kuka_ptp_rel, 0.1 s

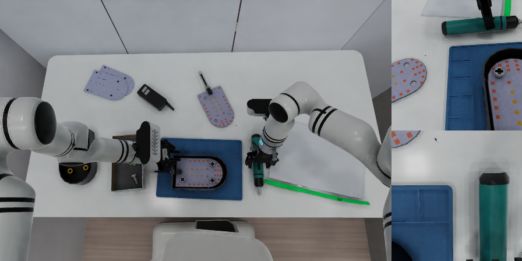R joints 65 93 -153 -57 93 71 40, 288 -173 45, -23 0 -97, 1 -100 0, 49. L joints -88 -88 52 -84 90 43 -359, 305 89 74, 12 -57 -82, -99 -6 -11, 16. Camera 157 -2 852, 28 4 -96, 2 -100 -3

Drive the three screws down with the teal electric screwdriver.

R: PTP_REL {A1 -0.27, A2 0.64, A3 -0.16, A4 0.98, A5 -0.14, A6 -0.38, A7 -0.62}
R: GRIP(49.7)
L: GRIP(15.8)
